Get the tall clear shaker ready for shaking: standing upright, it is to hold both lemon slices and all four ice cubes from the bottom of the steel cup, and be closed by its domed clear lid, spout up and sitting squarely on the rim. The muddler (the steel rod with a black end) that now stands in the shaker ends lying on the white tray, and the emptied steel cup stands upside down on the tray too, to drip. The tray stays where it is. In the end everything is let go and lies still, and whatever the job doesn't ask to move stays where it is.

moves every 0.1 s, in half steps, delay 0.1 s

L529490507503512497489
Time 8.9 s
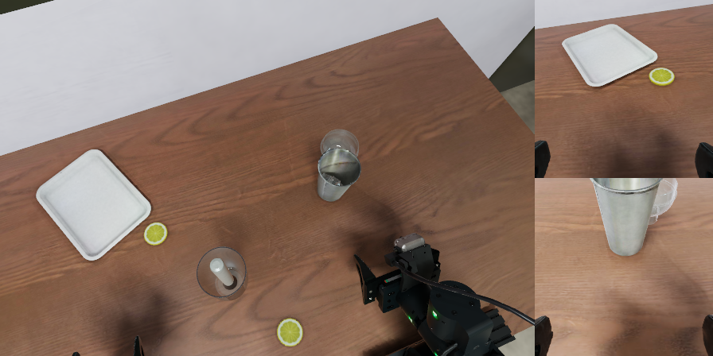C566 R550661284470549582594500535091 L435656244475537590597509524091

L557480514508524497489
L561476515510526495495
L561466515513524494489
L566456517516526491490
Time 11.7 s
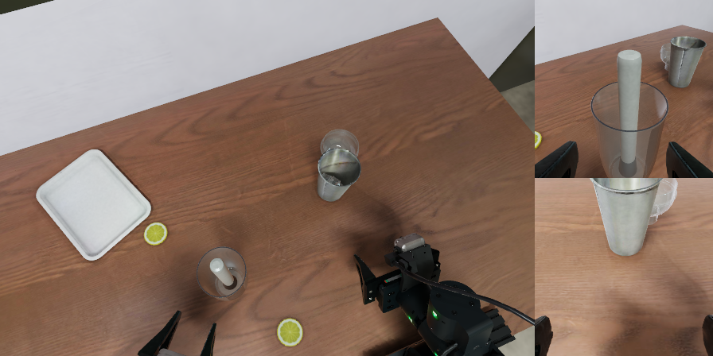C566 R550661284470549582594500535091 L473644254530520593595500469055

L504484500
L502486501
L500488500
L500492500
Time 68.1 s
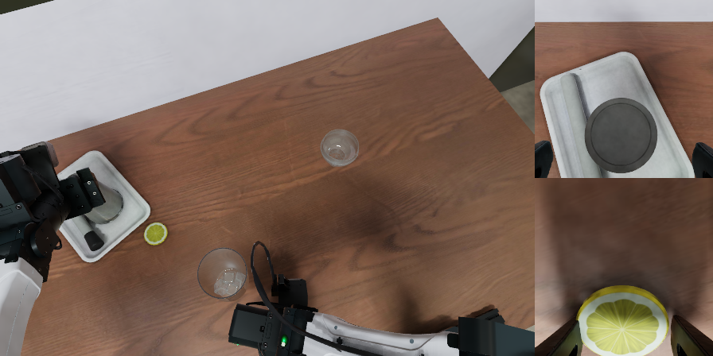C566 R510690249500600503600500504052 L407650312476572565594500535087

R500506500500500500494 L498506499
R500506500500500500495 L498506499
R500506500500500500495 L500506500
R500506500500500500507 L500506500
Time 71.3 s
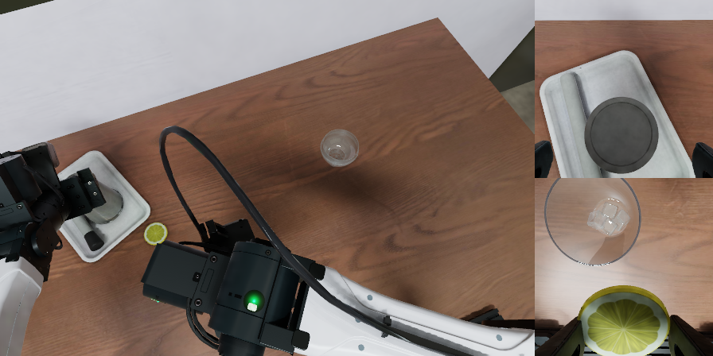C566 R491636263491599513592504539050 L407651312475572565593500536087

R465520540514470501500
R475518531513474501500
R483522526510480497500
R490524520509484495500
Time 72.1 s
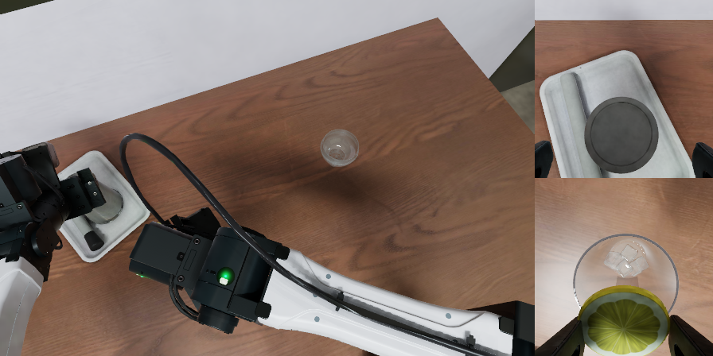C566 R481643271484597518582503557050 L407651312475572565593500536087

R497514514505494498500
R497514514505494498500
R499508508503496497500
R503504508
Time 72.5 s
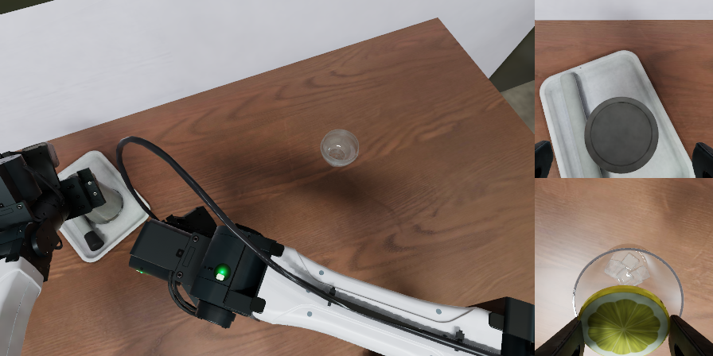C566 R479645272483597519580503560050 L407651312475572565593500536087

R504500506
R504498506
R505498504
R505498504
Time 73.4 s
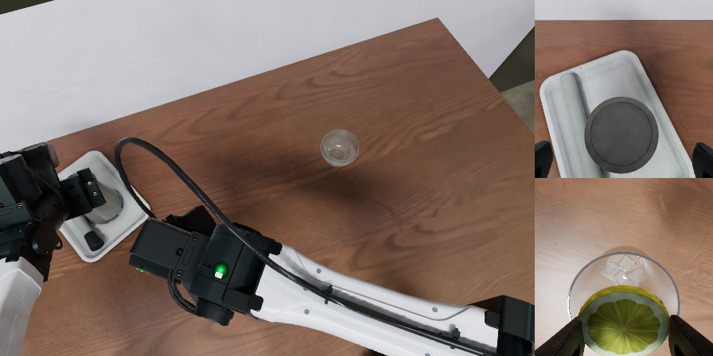C566 R480645273483597520579501561050 L407651312475572565593500536087

hold
R498502499
R496504500
R495508502500498500500
R492512503
R490518503
R491526501
R496532500
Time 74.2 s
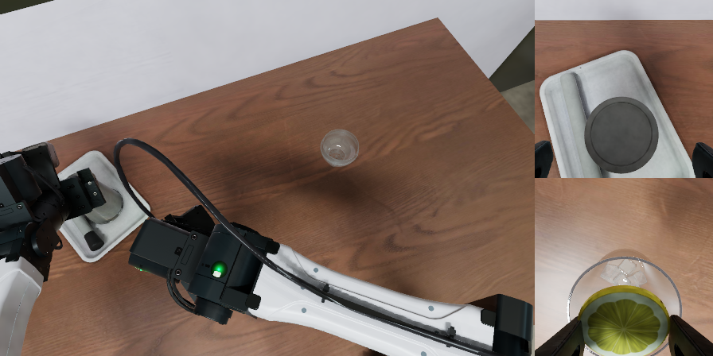C566 R479646273483596520579501561050 L407651312475572565593500536087

R498532499
R498530499
R496520499
R496516499
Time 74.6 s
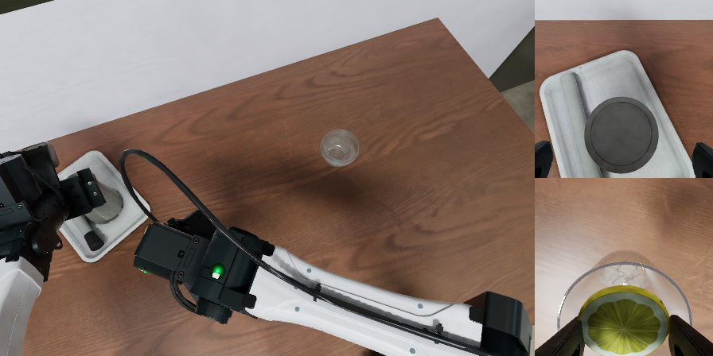C566 R479651273484597520579501561050 L407651312475572565593500536087

R496518500
R496522499
R498524499
R496518499
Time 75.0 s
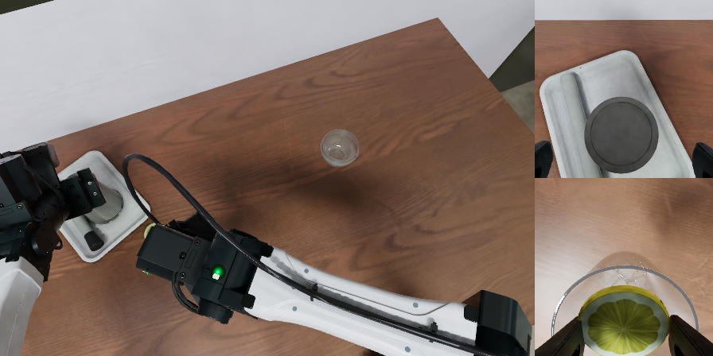C566 R479653274483597520579501561050 L407651312475572565593500536087

R496512499500498500514
R496508499500498500506
R496508499
R496506499
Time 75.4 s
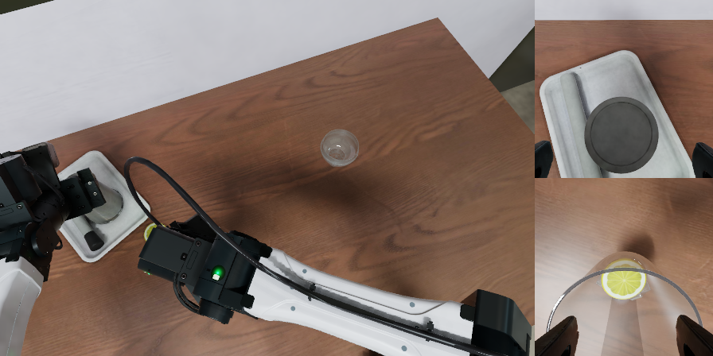C566 R479654274484597520579501561058 L407651312475572565593500536087

R496506499
R498506499
R498504499
hold
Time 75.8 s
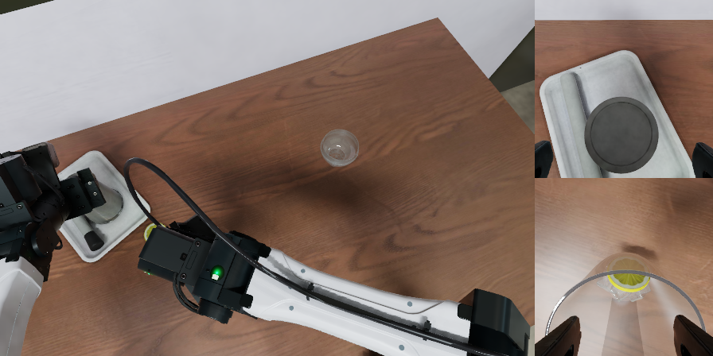C566 R479655274484597520579501562057 L407651312475572565593500536087

hold
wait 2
R494486500501500503500 L524516492493498495500
R489472502502500505500 L550532487487496490500
R483462504503500508500 L569540484483492489500
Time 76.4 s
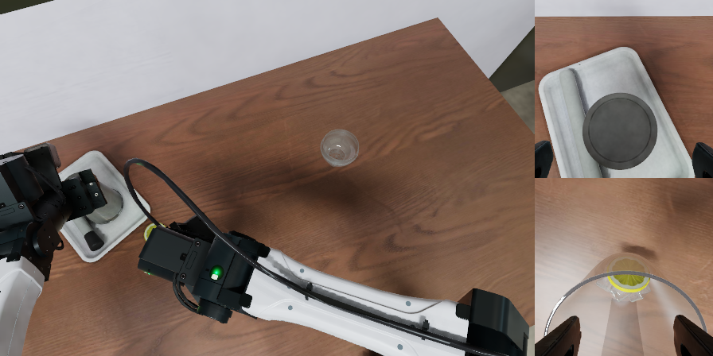C566 R479655274484597520579500562057 L409652312476574563593500536087

R485454505503500508500 L562554479479488488495
R490450503502500505500 L548568471475482486495
R496452500 L537580465471478486500
R494436500 L543574461471476486500
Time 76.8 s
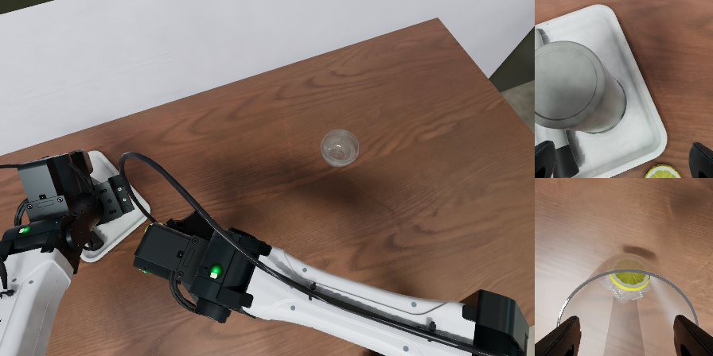C566 R478652274483596520579501562057 L420660309480583552592499538083

R496420500 L551562462475474486500
R490430503502500507500 L537534476487478490500
R499434504502500505500 L538534474485476490495
R512438503500500500500 L544542466479476488495
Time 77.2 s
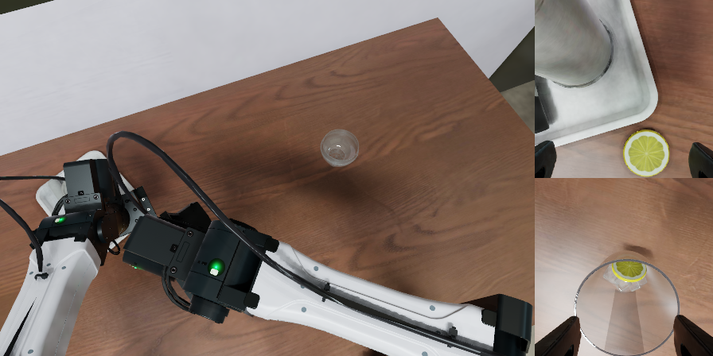C566 R479643274483596520579501562057 L429669303481591538588499547082

R509446504 L537536476485480490500
R526460515502502505500 L543532478487478490500
R553476523504502506500 L545530473484474487500
R579490524504502506500 L534522479488478491500
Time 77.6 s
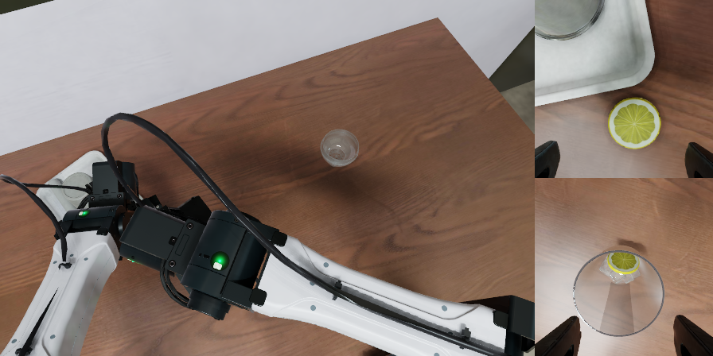C566 R482639275485597520579499562057 L436675298484595525584500554079

R585492525505500509500 L518514492496484494500
R584496520505498509500 L503504499499490497500
R558496512504496506500 L501502498501494498500
R555500509502496505500 L499504497
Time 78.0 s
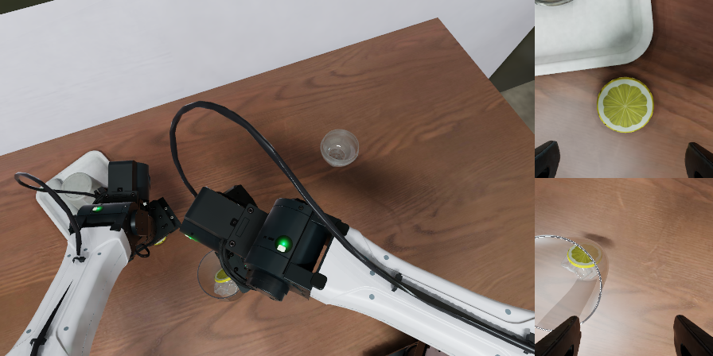C566 R495641280485596523580499560057 L439676297485597521580499560079

R560506513503496508500 L500504496
R577510517503498508500 L500504496
R555498509503496508500 L500504496
R553498508502494507500 L500504496
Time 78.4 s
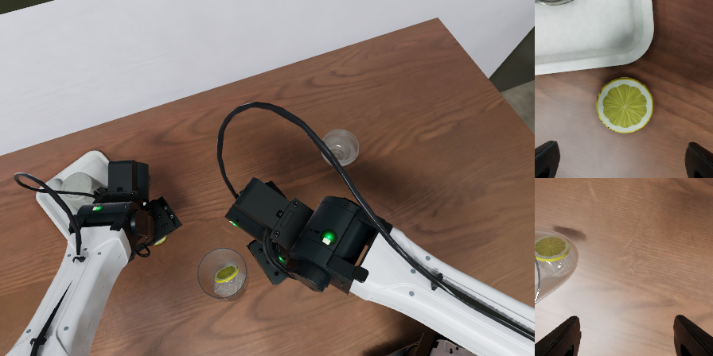C566 R506645283485596524581498559057 L439676297485597521579499561079

R558506512501494509500 L500504496
R570512514502496507500 L500504494
R549502506503494508500 L500504494
R537500504503494508500 L500504496
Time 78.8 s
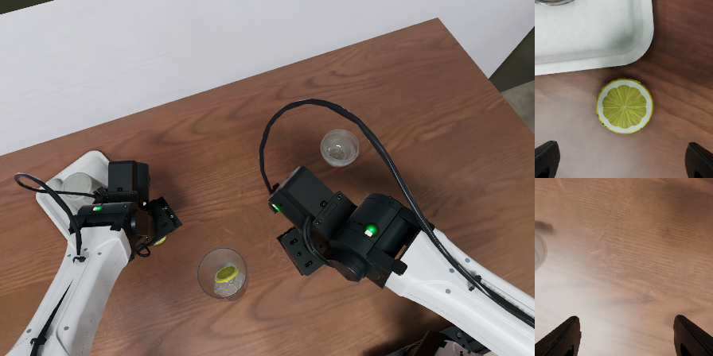C566 R516648287484595526581498558057 L439677297485597521579499561079

R533500504503494508500
R535500503502496507500
R527498502502494507500
R521494502502494507500
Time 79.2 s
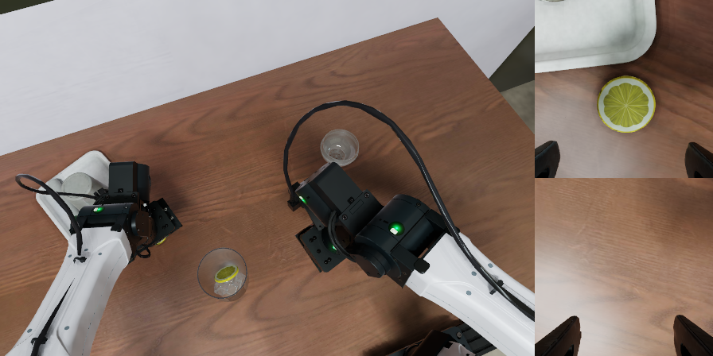C566 R523650289484595527581498559057 L439677296485597521579499561079

R515494500502496507500
R513494499502496507500
R511492498503496510500
R511492498503498510500
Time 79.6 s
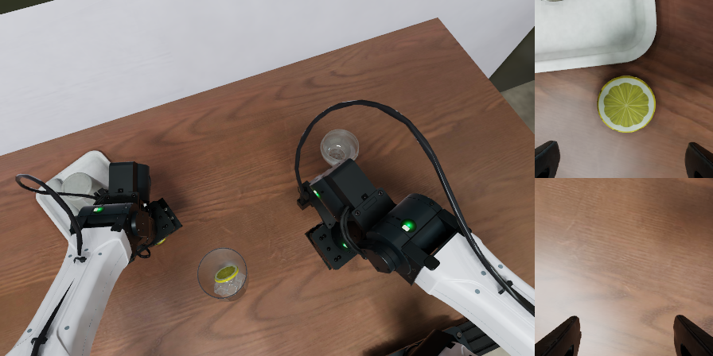C566 R526652290483595527580498559057 L439677296485597521579499561079

R511492498502498507500
R506492496502498507500
R501490496502498507500
R498488495502498507500
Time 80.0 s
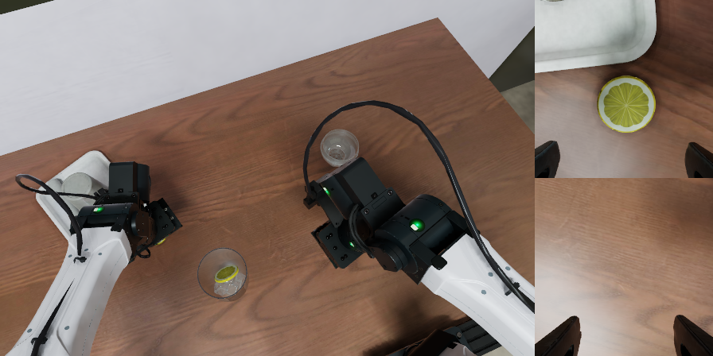C566 R528652290483595527580498560057 L439677296485597521579499561079

R497488497502498507500
R495486496502498507500
R497488497502498507500
R497488497502500507500
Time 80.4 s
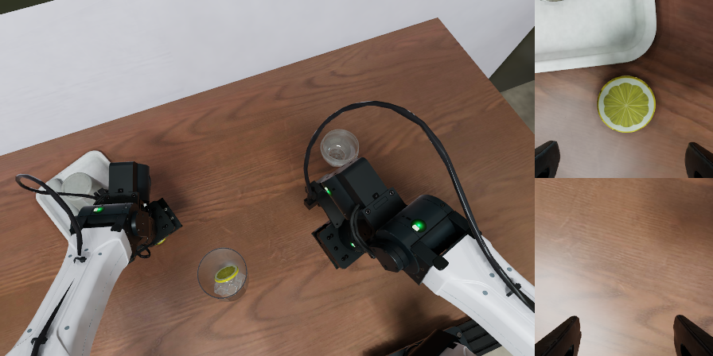C566 R528652290482595527580498560057 L439677296485597521579499561079

R497492497
hold
hold
hold
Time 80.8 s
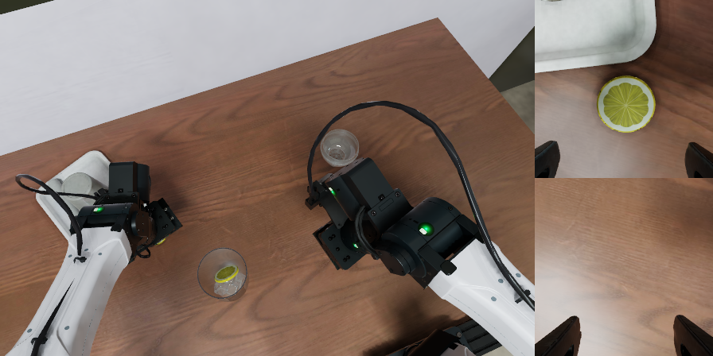C566 R528651290479594527580500560057 L439677296485597521579499561079

hold
L497520507500490500500
L493536512500482500500
L491546512498478499500
L491554507494480500500
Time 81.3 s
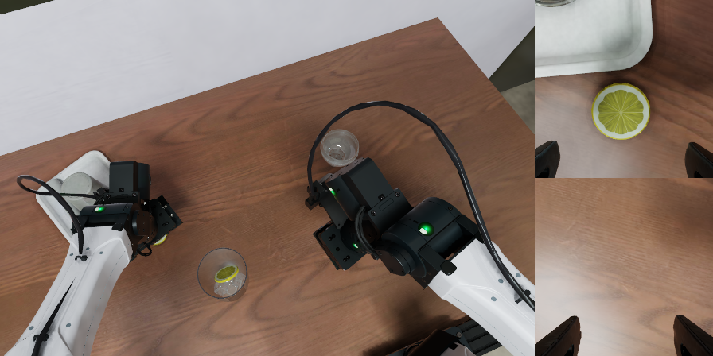C566 R528651290479594527580500561057 L439679298485596522577497564079

L489546506495482502500
L490538509499486504500
L489528511500488504500
L490524505498490506500
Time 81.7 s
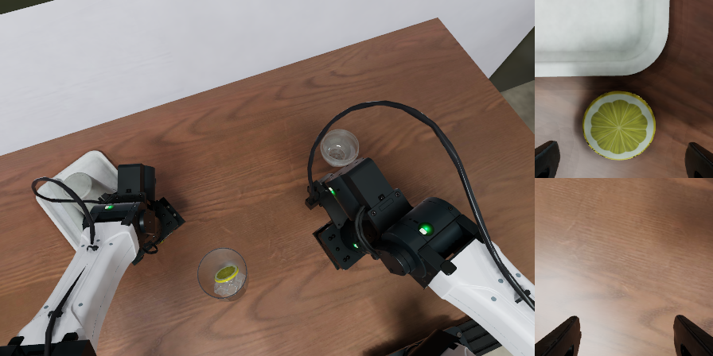C566 R528651290479594527580500560057 L439685299485597520572497569079

L489528500496492505500
L489530500496494505500
L490530498496494505500
L491528496494496504500
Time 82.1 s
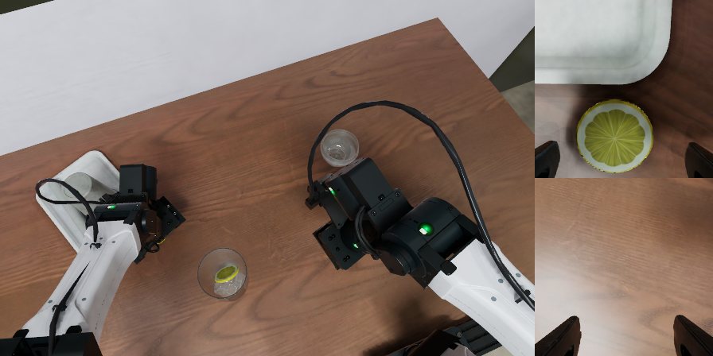C566 R528651290479594527580500560057 L439687300485597521571496571079

L492526493494496504500
L491524494494496504500
L491522494496496505500
L491520494496496505500
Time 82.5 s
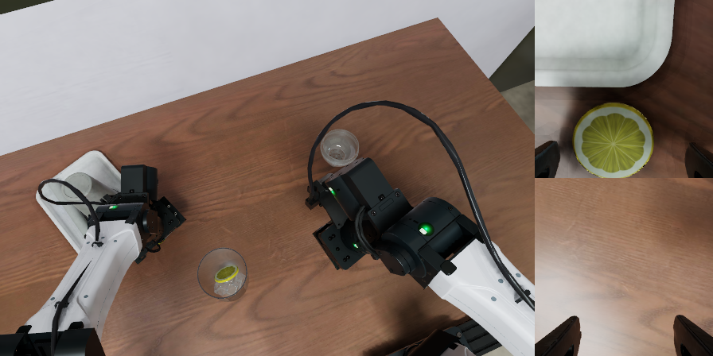C566 R528651290479594527580500560057 L439688300485597521570496571079

L492520493494496504495
L492518493494496504495
L492518493494496504494
L492514493494498504494
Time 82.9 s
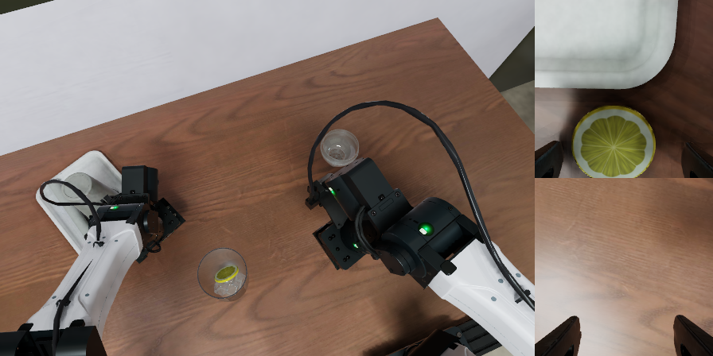C566 R528651290479594527580500560057 L438689300484597520570497571073

L495506496497498503494
L497506497497500501494
L499504497497500501494
L500504500498500499494
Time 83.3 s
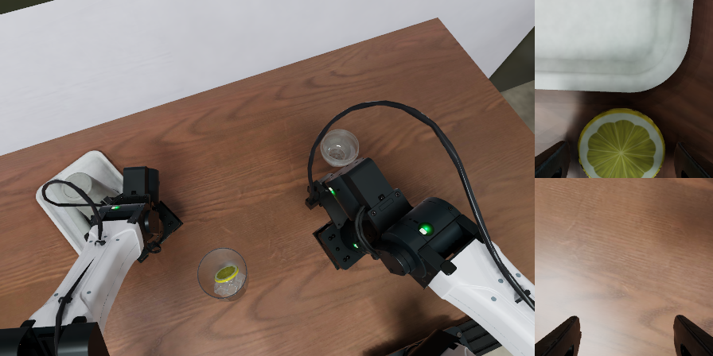C566 R528651290479594527580500560057 L438690299482597519569499572064

L502504501498500499494
L504504501501500498494
L503502503501500498494
L504504501501500498494
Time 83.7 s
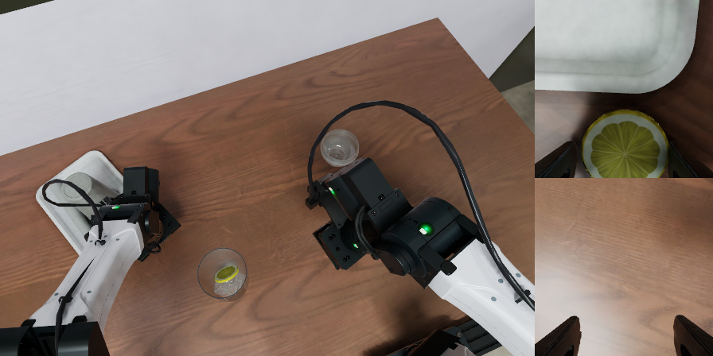C566 R528651290479594527580500560057 L437690299481597518569500572055

L504504501501500498494
L504504501501500498494
L504504501499500497494
L504504500499502497495
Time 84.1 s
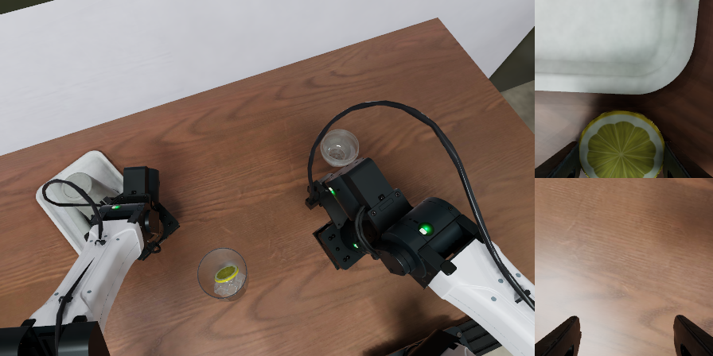C566 R528651290479594527580500560057 L437690299481596518569500572050

L504504501501502498495
L504504501501500498507
L502502501
hold
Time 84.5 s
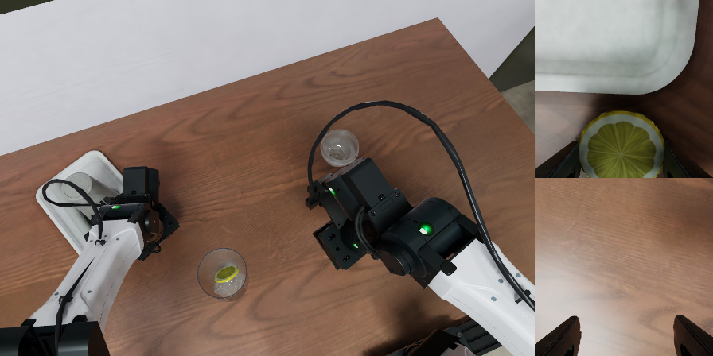C566 R528651290479594527580500560057 L437690299481596518569500572050

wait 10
R500506515 L503474497
R502510529 L505442493503502499500
R501516541500502500500 L507414492507502498500
R500516534 L506406500511502500500
R497508535500500500495 L511386498516504502500
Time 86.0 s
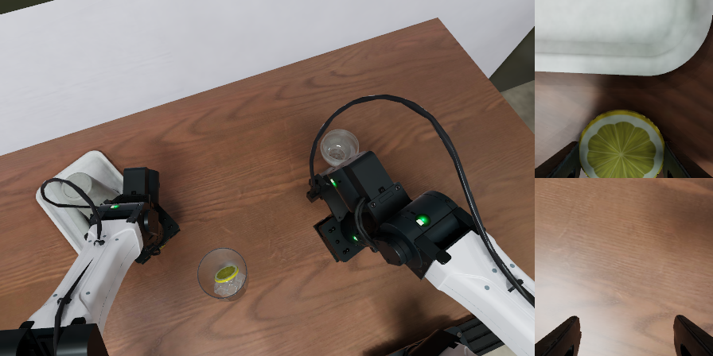C566 R529652293480594528581500558057 L438689296483598513569502572050

R495500539503500503495 L515372489518506503500
R494496547507500505500 L521362478518508503500
R493490540507498505500 L519384479518506503500
R495492541505498504500 L519400467514508503500
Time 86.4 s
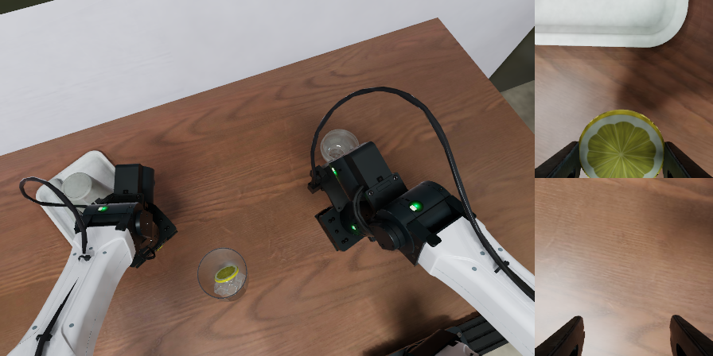C566 R530654298481594529582499557052 L440676293483597516570500571050

R494494547505498504500 L522412449507508503500
R495498552507500505500 L527406437506510502500
R494494538505498504500 L520418460510508502500
R495494539505498504495 L521416463512508503500
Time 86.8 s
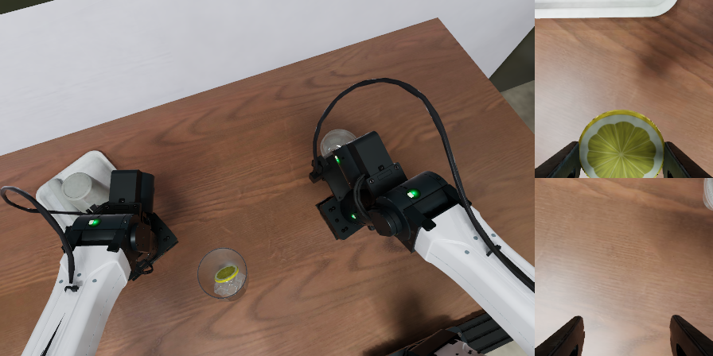C566 R530656303480593531583499556052 L444667286484597516572500569050

R495494545505500504495 L523418451507508503500
R497498552507500505500 L529408438507510503500
R495496539505498504500 L519420458512508503500
R495496539505498504500 L520420460512508503500
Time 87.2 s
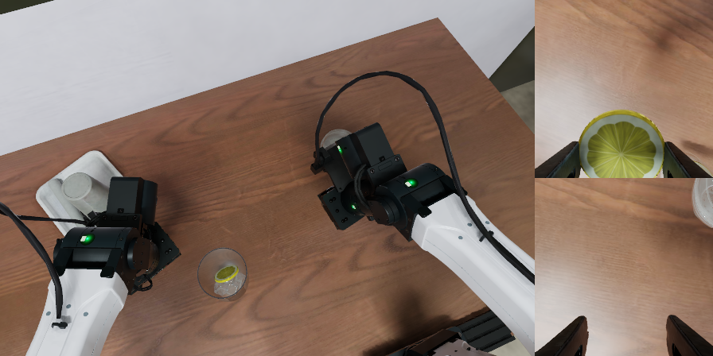C566 R531657307480593532584499555048 L448658279485597516575501566050

R493494545506500507500 L522422449507510503500
R495496552506500507500 L530410441507512503500
R495494541 L521418463514510501500
R496496543505498504495 L525416469516512502500
